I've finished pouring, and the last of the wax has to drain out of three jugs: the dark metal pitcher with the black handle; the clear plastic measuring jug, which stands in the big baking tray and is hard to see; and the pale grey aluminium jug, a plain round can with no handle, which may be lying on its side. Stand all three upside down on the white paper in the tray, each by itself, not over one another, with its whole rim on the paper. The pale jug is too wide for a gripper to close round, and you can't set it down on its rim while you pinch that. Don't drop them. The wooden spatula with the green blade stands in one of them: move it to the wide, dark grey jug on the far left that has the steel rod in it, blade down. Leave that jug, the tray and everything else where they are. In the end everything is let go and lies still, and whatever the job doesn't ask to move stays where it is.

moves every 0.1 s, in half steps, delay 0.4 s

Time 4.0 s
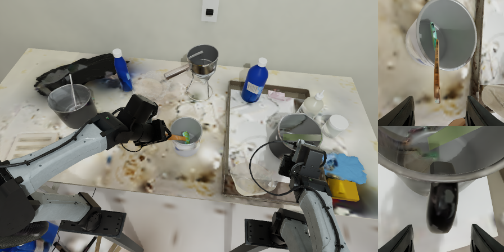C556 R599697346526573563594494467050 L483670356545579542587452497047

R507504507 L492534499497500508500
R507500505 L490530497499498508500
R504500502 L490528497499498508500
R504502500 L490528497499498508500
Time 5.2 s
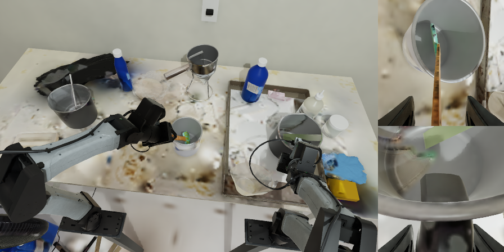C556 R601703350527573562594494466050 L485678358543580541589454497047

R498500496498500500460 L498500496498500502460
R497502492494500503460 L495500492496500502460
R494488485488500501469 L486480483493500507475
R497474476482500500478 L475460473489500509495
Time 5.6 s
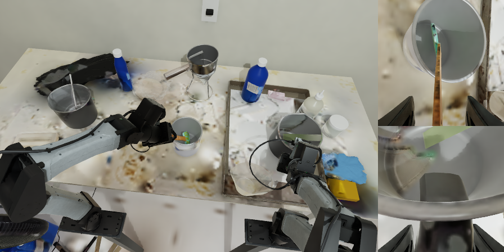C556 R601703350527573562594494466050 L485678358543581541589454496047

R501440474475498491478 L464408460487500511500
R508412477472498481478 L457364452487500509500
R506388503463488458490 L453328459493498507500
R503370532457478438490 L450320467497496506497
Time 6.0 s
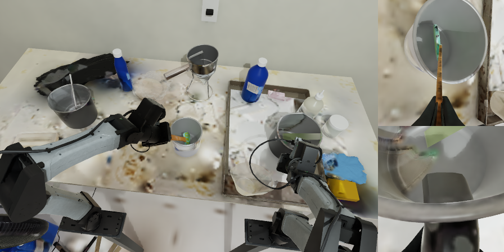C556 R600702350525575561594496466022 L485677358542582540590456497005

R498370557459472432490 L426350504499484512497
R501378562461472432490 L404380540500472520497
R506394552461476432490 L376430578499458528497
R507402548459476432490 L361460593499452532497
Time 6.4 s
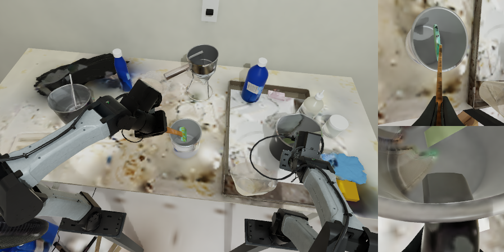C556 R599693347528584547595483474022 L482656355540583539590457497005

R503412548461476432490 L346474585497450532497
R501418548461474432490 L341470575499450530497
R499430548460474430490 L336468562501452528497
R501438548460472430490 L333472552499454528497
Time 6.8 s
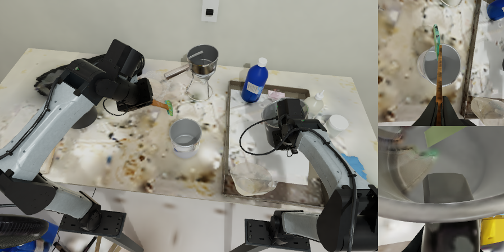C556 R594679357542584534589455501022 L470634366529582548592462510005

R501450548460472428490 L327482539497454528497
R499456548460470426490 L324490531495454529497
R497464551460470426490 L325500515493454527497
R496468553460468426490 L324502505493454527497
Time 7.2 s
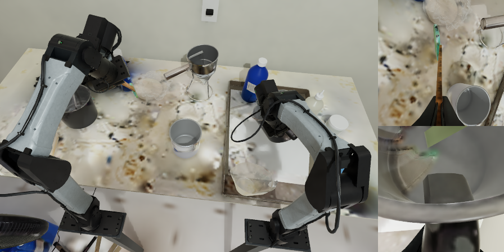C556 R590674367557579523574439529022 L445631381503585553590474536005

R497476549466472431490 L336504493492458523497
R497480545471474437490 L350504486492462521497
R501484532485480451490 L396500485496472515497
R506498519492486465490 L434496487497482510497
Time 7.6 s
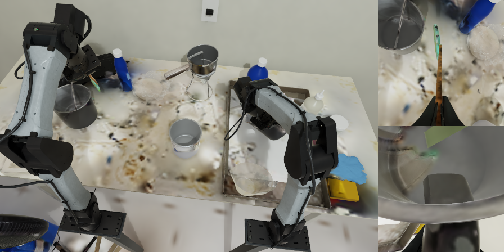C556 R585677377573567516549434557022 L414631388476585547578488562005

R509506509497492476490 L473490493501492506497
R509514505500494480490 L492488499
R508518501496496482490 L498488500
R508522497494496483490 L498488500
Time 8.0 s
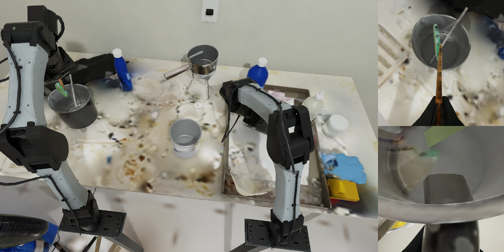C556 R583679383581556517532433567022 L395634387463585538567496574005

R508520495493498487490 L496488498
R507518493493498489490 L496486496
R505516491491500491490 L496486496
R505514491491500491490 L496486496
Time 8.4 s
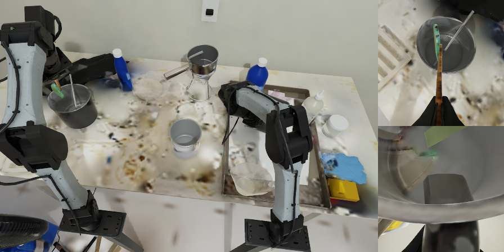C556 R583681384583552519527431567022 L393634386462585537566497575005

R505514491491500491490 L496488496
R505514491491500491490 L498494496
R505512491491500493490
R505512489491500495490
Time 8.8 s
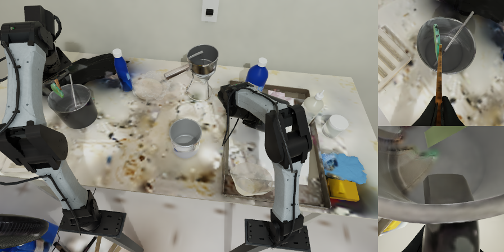C556 R583681384584550520526430567022 L393633387461584538566497575005

R503510490492500497490
R503508488492500499490
R503508490492500499490
R503508490490500499490
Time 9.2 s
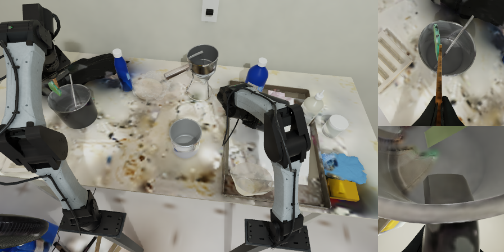C556 R584682384585548521524429567022 L393632386460583538566497575005

R503506490490500501490
R503506490492502501490
R503506490492502501490
R503504492492500501490
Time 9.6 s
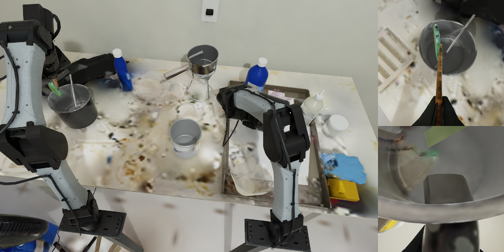C556 R584682384586547521522429567022 L393632386460584537565498576005

R501504492492500501490
R501504492492500501490
R501504492492500501490
R500498500498500502524 L497506508500526502497
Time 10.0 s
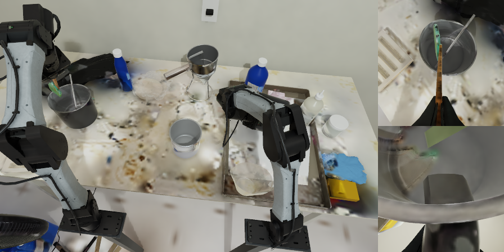C556 R584682384586546521522429567022 L393632386460584537565497576005

R497492508504500504524 L496514515501550506497
R494492517508498503520 L484540516501568510497
R489480531520494502500 L469548513507574513497
R483476548527484509500 L468580524517548512497
R478476561534474518500 L474606541525522507497
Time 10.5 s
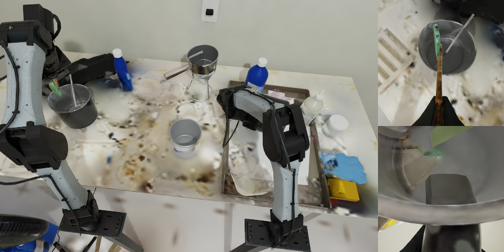C556 R584684382586549517524433570034 L393634387461584538569499573005

R471462571544456534500 L487620546521510504497
R461450585554442551500 L491612543516506502497
R455442585559428564500 L494570535516506502497
R451432588562420568500 L495544527512506501497
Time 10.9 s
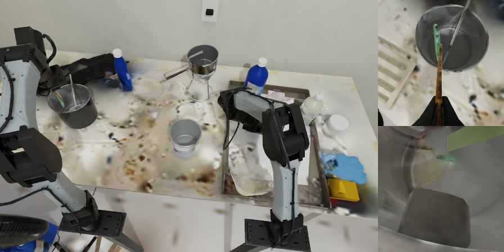C556 R584688381583553516523440576045 L386653384469586540583504555005

R448430580562418570500 L498530520510506501497
R445426572560418570500 L499530512506506499497
R445422564558418570500 L503526506502504498497
R444420556558418568500 L502514502
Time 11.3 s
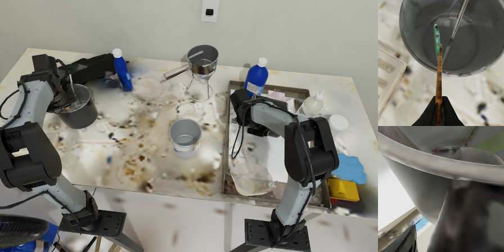C556 R585689380563569536521440577045 L386670386470586541584503555005

R447416548558418568500 L504510502
R450412540557420566500 L504508500
R457410533557422564500 L504508500
R463408526557422562500 L504508500
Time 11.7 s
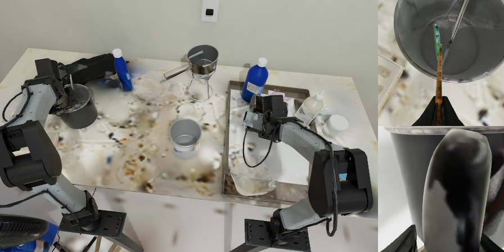C556 R584690380514579559521439576045 L386673387469585543584503555005

R475412527559428558500 L504508500
R485418526556434554500 L504508500
R494420535553448541500 L504506500
R504426538549458529500 L504504498
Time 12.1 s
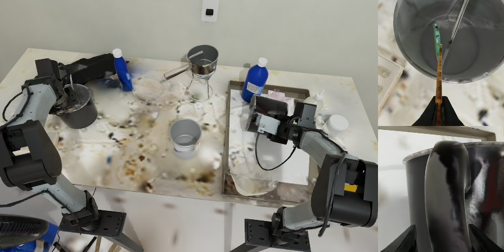C556 R582689380471570565522438576045 L386673387469585543584503555005

R510436539539476510500 L502502498
R516448540530490497500 L502500496
R514454537525496489500 L502500496
R512456535525498487500 L502500496
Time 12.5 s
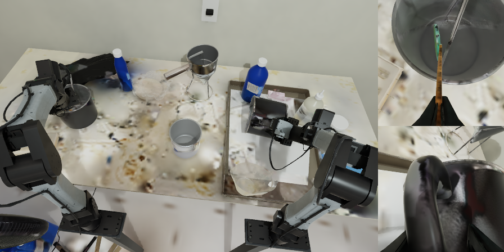C556 R581688380435547560524438575045 L386674387469585543584503554005

R512458533523500488500 L502500496
R512458533523502488500 L502500496
R514460533523502488500 L502500496
R512460533523502488500 L502500496
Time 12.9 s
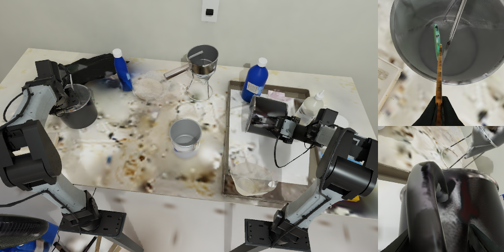C556 R582687381428539558524436573045 L386674387470585544585502553005

R511460531521502488500 L502500496
R509466527517502490500
R508474517513502493500
R505482510507502493500
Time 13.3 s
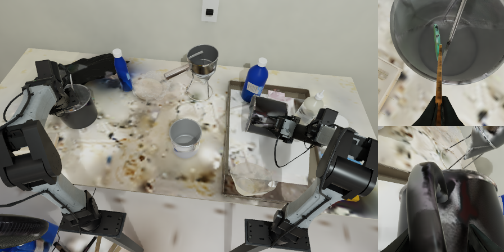C556 R582686382428538558523435572045 L386674387470585544585502553005

R502492504
hold
R500504500
R500506500
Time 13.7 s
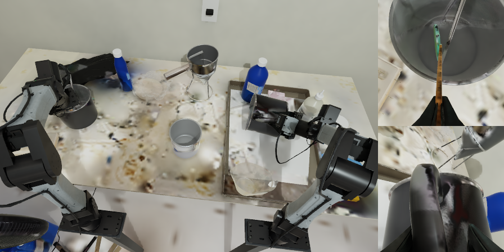C556 R584682385430536561522429567045 L386674387470585544585502553005

R500504500
hold
hold
hold
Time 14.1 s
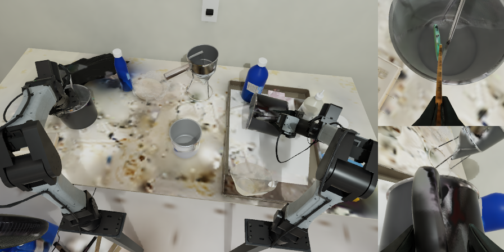C556 R584681385431536562521428566045 L386674387471585544585502553005

hold
R498500496498498502460 L500500500498500500540
R498498496496498502460 L500500500498500500540
R495482492492500503474 L500498502500500500528
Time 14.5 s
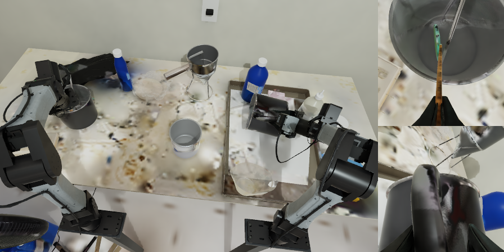C556 R584682386431537562521428566045 L386674387471585544585502553005

R490468485485500506479 L499494508
R488448479473504495479 L511482491500500496500
R488428477464506484479 L523468471497500492500
R484430480453504455490 L559448453492500481500
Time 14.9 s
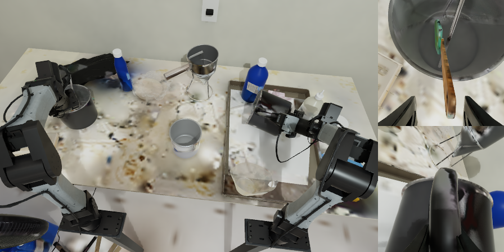C556 R584682386432538562520428567021 L387675386471586542585503553044

R482442480444502430490 L589430446493500471500
R479464488449498415490 L634448454485502451500
R483484492452496411490 L670478456475504432500
R494510501458496410490 L683510458462502428500
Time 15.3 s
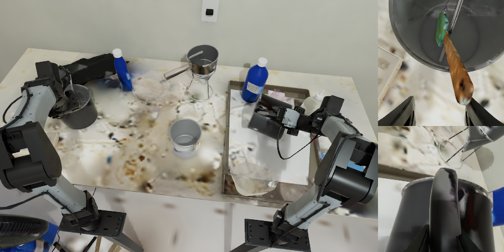C556 R583676383436552556520441578021 L388674383473588539585503553046

R506528515464498407490 L683524458454498428500
R507544523474496404490 L677534463447494435500
R507544531481494401490 L671532466443492440500
R504548540493490400490 L668534468440488446500
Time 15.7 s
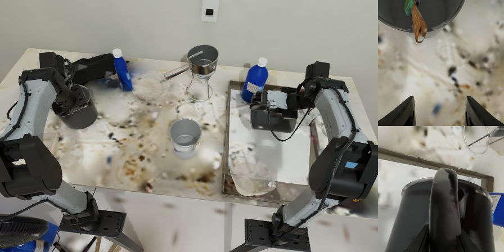C556 R575665384460583539495456589021 L407664378493593536586487549046

R503552548501488399490 L666536470436486450500
R501562548509486400490 L665542466431486459500
R500566554516484402490 L663546466428484463500
R499578550519484415490 L659550465425484472500
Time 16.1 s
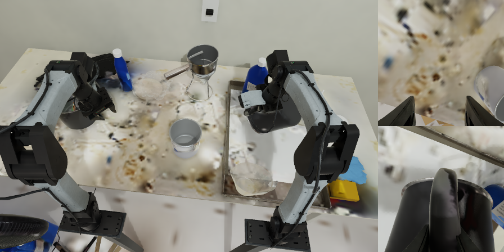C556 R569672387497597523472477593021 L434669374523596514581473552046

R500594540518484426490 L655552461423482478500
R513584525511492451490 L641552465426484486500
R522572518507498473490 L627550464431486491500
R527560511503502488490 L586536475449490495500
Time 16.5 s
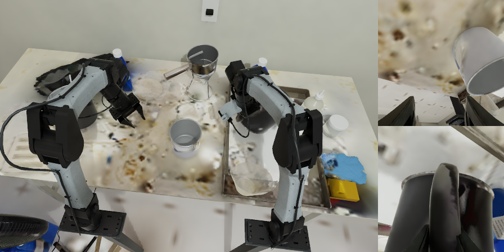C556 R561683391532592524453494588021 L460676371541590486575475561046

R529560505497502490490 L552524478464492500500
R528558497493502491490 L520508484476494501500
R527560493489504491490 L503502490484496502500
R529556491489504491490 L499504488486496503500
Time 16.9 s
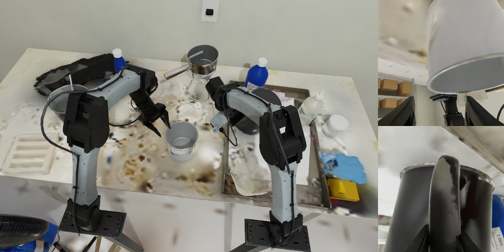C556 R557694394548582532447498584021 L482686368548579462573489568046

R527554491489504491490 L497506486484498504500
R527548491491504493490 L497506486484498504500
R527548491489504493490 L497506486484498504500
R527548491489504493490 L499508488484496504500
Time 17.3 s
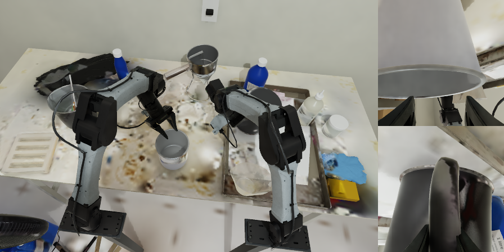C556 R558696394548581533446498584021 L486687367549577458572492569046

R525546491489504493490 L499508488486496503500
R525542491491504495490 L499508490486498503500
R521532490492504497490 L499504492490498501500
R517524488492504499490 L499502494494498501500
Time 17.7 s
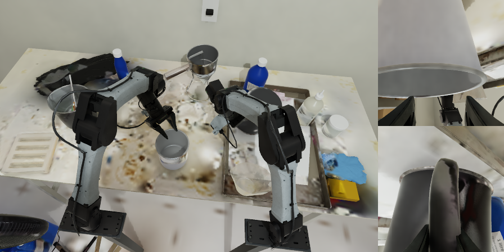C556 R558697394549581533446499584021 L486687367549576458572492569046

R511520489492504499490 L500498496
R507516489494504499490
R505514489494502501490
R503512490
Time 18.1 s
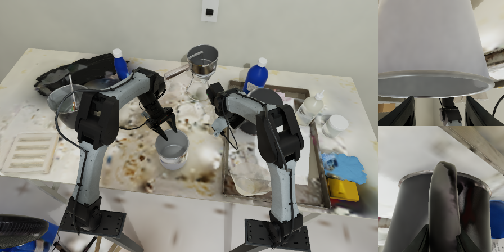C556 R560700394551580532446501584021 L486688366548575454572497569046

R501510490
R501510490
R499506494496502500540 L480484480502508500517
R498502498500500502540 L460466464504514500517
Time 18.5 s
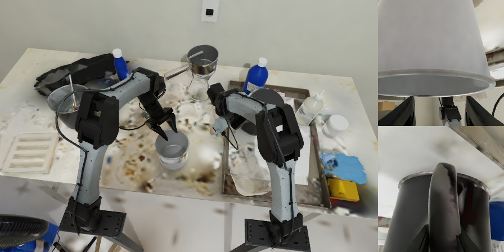C556 R561701394552580531447502585021 L486688366548574454571497570046

R498496496498500500532 L433470441506522499508
R489478495 L414476429512528499500
R474452487502498498500 L429500441512522499500
R465434472498500496500 L454522465510516501500
R448402443494506505500 L481520490508510501500
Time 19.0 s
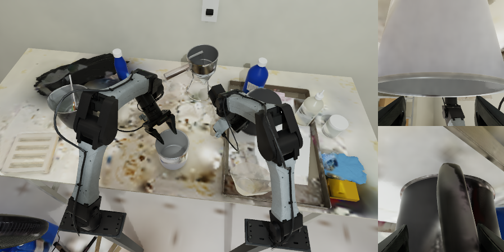C556 R563704393552581527449504586059 L483688362547573451572500569062

R427374421493510513500 L496510504510508501500
R440372374487528534500 L499500510512506499500
R462372335482548554500 L499500510510506499500
R487398318479562563500 L499500510510506499500
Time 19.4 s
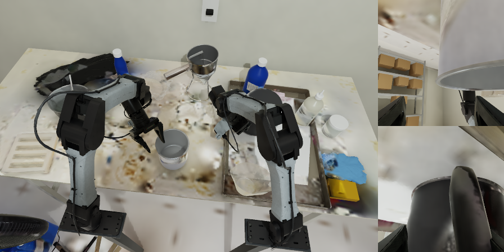C556 R562703390553582523452507587060 L473687353544572447576501565062

R496434315475568565500 L499500510510506499500
R502480335474564555500 L499500510510506499500
R500506353475556549500 L499498508510506499500
R500504403487534530500 L499500508510506501500
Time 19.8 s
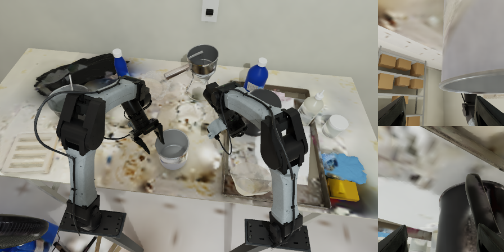C556 R555689370537593506469506595060 L473688352544572447576501564062

R499492450500514516500 L499498508508504501500
R489480491509502511500 L501496508508504499500
R486476503511496509500 L503496506
R487472507513496507500 L502496502
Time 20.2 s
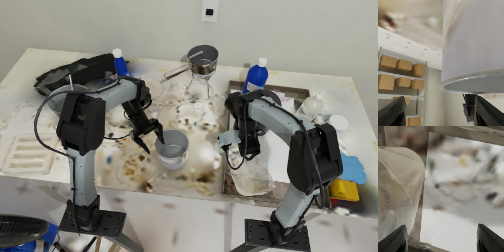C556 R559690346517597483496518598060 L473688352544573447577500564062

R489472507513494505500
R488472505513494505500 L500496500
R488472505511494505500
R490476505511494505500
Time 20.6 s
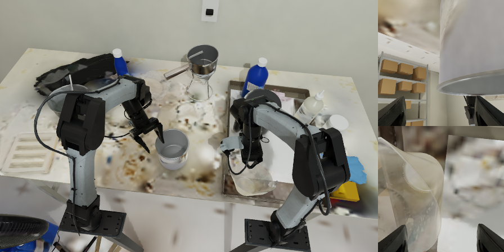C556 R560692342513597479502521598061 L472688354543574449578498562062

R492484503506494503500
R492490503502494502500
R494496503
R496496502
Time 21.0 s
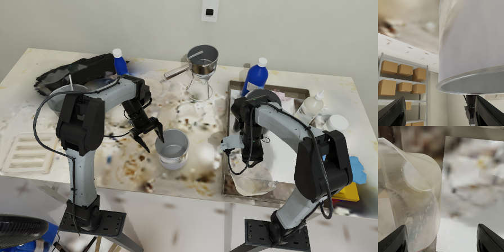C556 R560690342512598482502518598061 L472688354543575449578497562062

hold
hold
hold
hold
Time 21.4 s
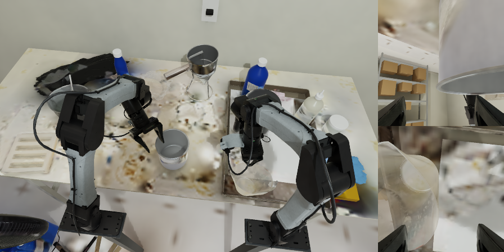C556 R559689343511598485500515599061 L472688354543575449578497562062

hold
hold
hold
hold
